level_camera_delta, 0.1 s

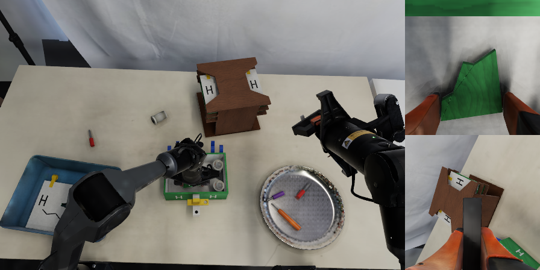R 247 480 278, -4 70 71, 44 65 -62, 14. L -14 857 278, 0 100 -1, 100 0 2, 52. Camera 878, 2 89 46, 100 -2 0

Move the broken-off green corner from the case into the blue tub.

R500500500500500500486 L501467500501500499459
